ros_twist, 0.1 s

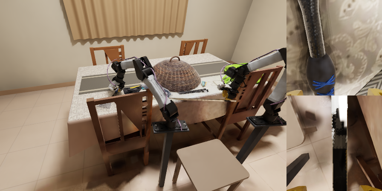R 238 -171 38, 1 29 -96, 99 -13 -3, 38. L 429 665 36, 13 34 -93, 42 83 36, 45. Camera -579 515 662, 82 -6 -57, -8 -100 0

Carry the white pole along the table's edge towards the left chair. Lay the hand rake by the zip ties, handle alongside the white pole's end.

right_twist: {linear: {x: 0.000, y: 0.008, z: -0.028}, angular: {x: -0.05, y: 0.01, z: -0.03}}
right_gripper: {position: 0.037}
left_twist: {linear: {x: 0.000, y: 0.000, z: 0.000}, angular: {x: 0.02, y: -0.02, z: -0.03}}
left_gripper: {position: 0.044}
